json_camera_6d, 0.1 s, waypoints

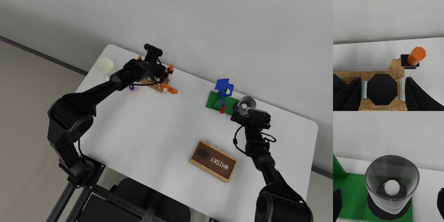R 360 2 808, 21 -61 77, 97 23 -8, 99. L -36 -195 826, 31 -26 91, 87 46 -17, 42. Camera 869, 0 -34 -94
{"right": {"position": [0.360, 0.002, 0.808], "rotation": [0.125, -0.762, -0.635, 0.970, 0.229, -0.085], "gripper": 0.099}, "left": {"position": [-0.036, -0.195, 0.826], "rotation": [0.373, -0.850, -0.372, 0.874, 0.456, -0.167], "gripper": 0.042}}

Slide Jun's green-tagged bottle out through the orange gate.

{"right": {"position": [0.360, 0.002, 0.808], "rotation": [0.131, -0.762, -0.634, 0.972, 0.226, -0.070], "gripper": 0.100}, "left": {"position": [-0.035, -0.198, 0.829], "rotation": [0.367, -0.855, -0.366, 0.881, 0.446, -0.160], "gripper": 0.042}}
